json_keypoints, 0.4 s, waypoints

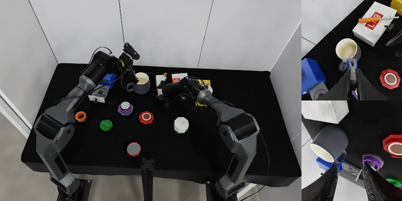R 391 -42 134, 43 50 -75, -88 6 -47, 34. L 403 76 254, 53 -31 -79, -69 -69 -20, 6. Camera -243 -19 961, 58 1 -81, 2 -100 0
{"right": {"points": [339.2, -101.7, 223.9, 414.6, -43.3, 146.2, 366.8, -40.2, 121.0]}, "left": {"points": [339.4, 112.5, 348.4, 394.5, 66.9, 251.2, 412.5, 84.9, 256.4]}}

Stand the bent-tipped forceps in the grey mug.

{"right": {"points": [339.2, -101.6, 224.0, 415.2, -43.2, 146.6, 366.2, -40.0, 120.8]}, "left": {"points": [367.2, 111.2, 344.0, 426.1, 66.4, 249.0, 437.5, 82.8, 250.4]}}
